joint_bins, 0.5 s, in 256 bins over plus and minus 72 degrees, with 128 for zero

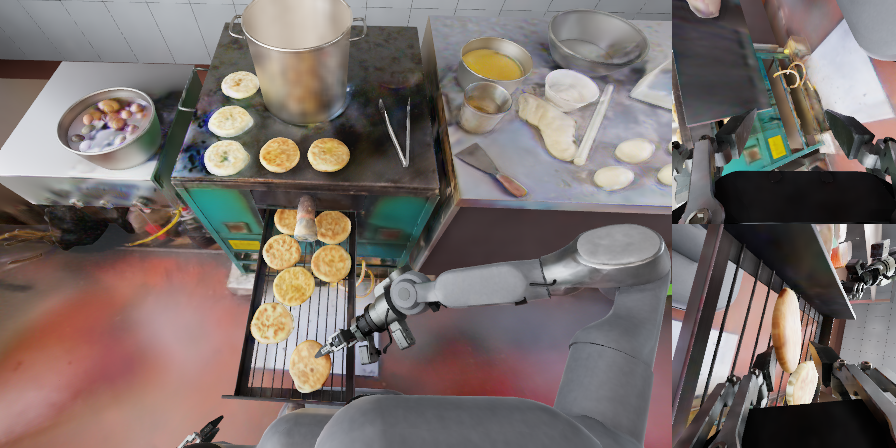R joints 30 58 -100 113 -38 25 1, 203 99 71, -37 67 -65, -31 56 76, 41. L joints 157 -36 -44 -95 76 -7 -56, 32 361 -13, 68 -53 -52, -41 32 -86, 76. Camera 107 63 948, 48 2 -88, 4 -100 0

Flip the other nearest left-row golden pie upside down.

132 135 125 130 134 122 109 163 128 128 128 128 128 128 128 220
